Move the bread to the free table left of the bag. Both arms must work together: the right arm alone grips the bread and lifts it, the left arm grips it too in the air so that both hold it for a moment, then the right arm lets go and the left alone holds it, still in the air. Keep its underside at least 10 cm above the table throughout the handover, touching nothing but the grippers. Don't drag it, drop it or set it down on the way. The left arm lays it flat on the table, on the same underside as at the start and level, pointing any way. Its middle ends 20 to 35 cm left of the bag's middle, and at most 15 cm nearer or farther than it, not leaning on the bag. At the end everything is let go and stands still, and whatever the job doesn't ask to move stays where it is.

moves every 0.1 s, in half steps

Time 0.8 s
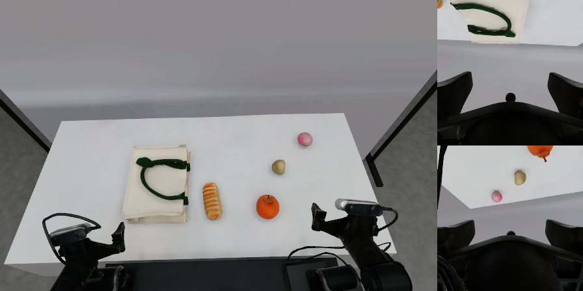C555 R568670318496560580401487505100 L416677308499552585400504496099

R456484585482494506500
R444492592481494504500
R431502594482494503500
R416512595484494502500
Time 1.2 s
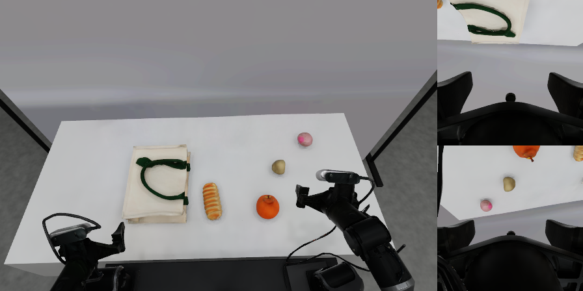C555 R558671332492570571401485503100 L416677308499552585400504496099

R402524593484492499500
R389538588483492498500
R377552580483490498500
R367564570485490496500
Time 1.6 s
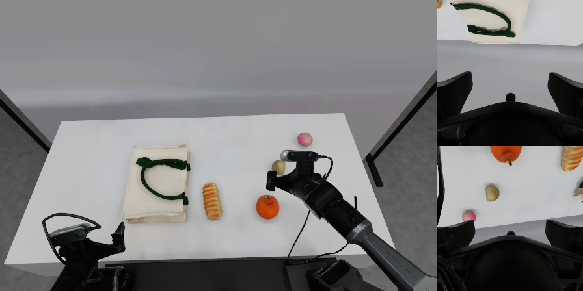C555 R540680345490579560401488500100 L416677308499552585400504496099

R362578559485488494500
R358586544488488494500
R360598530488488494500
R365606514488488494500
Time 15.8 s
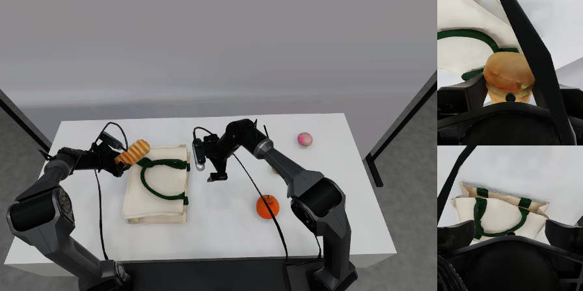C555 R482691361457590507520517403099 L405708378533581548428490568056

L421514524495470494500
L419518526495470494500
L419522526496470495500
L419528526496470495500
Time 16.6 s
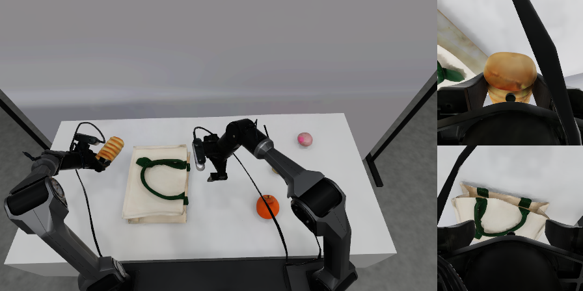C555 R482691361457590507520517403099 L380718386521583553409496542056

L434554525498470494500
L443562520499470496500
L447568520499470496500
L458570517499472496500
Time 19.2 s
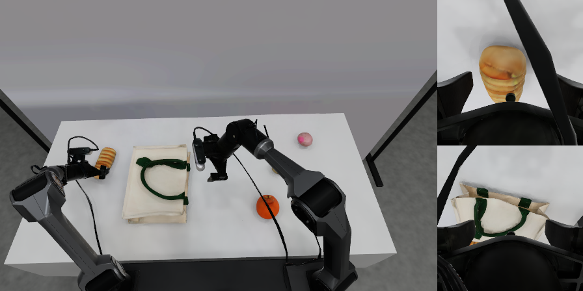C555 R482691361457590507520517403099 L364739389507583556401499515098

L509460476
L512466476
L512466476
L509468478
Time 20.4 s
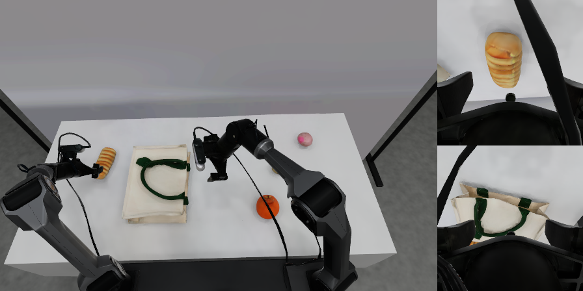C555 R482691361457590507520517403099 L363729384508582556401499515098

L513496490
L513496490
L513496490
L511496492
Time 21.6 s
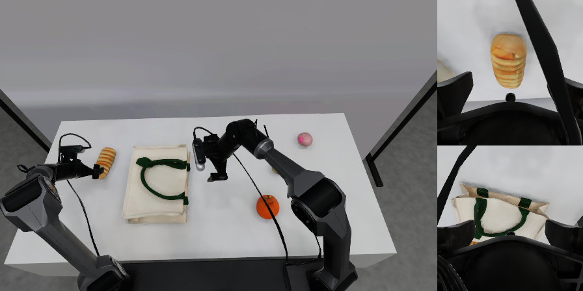C555 R482691361457590507520517403099 L365728383509583555401501515098

hold
hold
hold
hold
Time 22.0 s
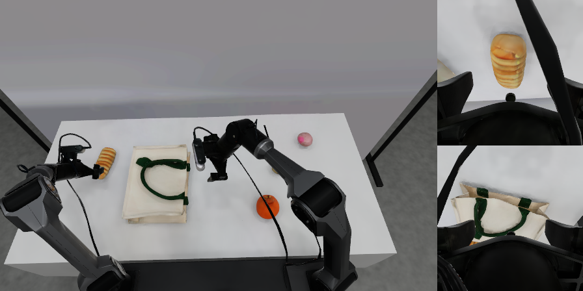C555 R482691361457590507520517403099 L365728383509583555401501515098

hold
hold
hold
hold
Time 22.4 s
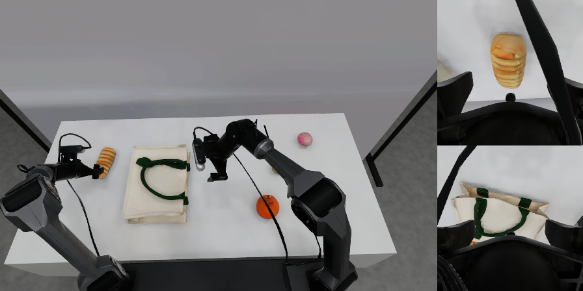C555 R482691361457590507520517403099 L365728383509583555401501515098

done
